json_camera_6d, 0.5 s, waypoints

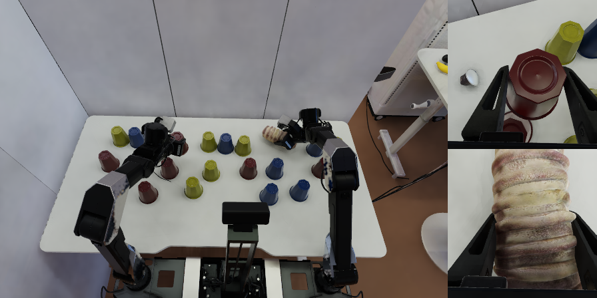R 236 -50 1143, -52 0 85, 57 -75 35, 62. L -169 -38 972, 27 -35 90, 94 29 -17, 52. Camera 962, 2 -55 -83
{"right": {"position": [0.236, -0.050, 1.143], "rotation": [-0.637, -0.667, -0.387, 0.567, -0.745, 0.351], "gripper": 0.062}, "left": {"position": [-0.169, -0.038, 0.972], "rotation": [0.202, -0.889, -0.411, 0.940, 0.294, -0.172], "gripper": 0.052}}

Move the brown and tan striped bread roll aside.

{"right": {"position": [0.220, -0.053, 1.143], "rotation": [-0.565, -0.757, -0.329, 0.706, -0.650, 0.282], "gripper": 0.040}, "left": {"position": [-0.088, -0.044, 0.977], "rotation": [0.223, -0.882, -0.415, 0.923, 0.329, -0.201], "gripper": 0.041}}
